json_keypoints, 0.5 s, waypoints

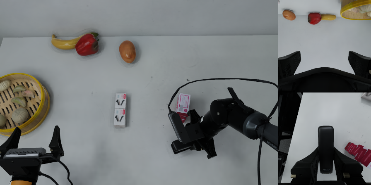R 199 -129 61, -10 23 -97, 94 35 -1, 33. L 183 300 196, 98 4 -20, -5 100 -3, 100. Camera 3 2 830, 43 4 -90, 3 -100 -3
{"right": {"points": [210.7, -156.8, 177.4, 173.9, -138.0, 61.6, 223.6, -119.3, 61.0]}, "left": {"points": [65.4, 294.6, 219.6, 180.0, 359.4, 194.2, 185.9, 239.8, 197.9]}}

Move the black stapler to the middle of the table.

{"right": {"points": [195.9, -117.2, 165.0, 161.7, -97.5, 49.3, 205.0, -79.5, 49.0]}, "left": {"points": [65.4, 294.6, 219.5, 180.0, 359.4, 194.1, 185.9, 239.8, 198.0]}}
